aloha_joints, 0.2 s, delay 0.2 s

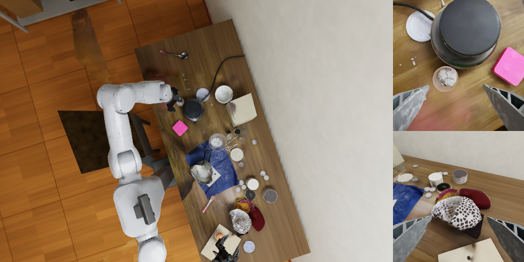R joints -15 22 -21 -111 70 1 18, 346 -413 192, 75 28 -61, 35 -94 0, 82. L joints 118 34 -56 -104 -91 6 -17, 279 455 110, 23 -11 -97, -44 -90 0, 81. Camera 324 181 1450, 2 5 -100, 95 -31 0
[2.055, 0.597, -0.977, -1.810, -1.595, 0.104, -0.302, 0.98, -0.261, 0.393, -0.362, -1.933, 1.226, 0.015, 0.312, 0.99]

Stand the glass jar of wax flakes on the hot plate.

[2.082, 0.567, -0.998, -1.734, -1.505, 0.083, -0.376, 1.00, -0.261, 0.393, -0.362, -1.933, 1.226, 0.015, 0.312, 0.99]
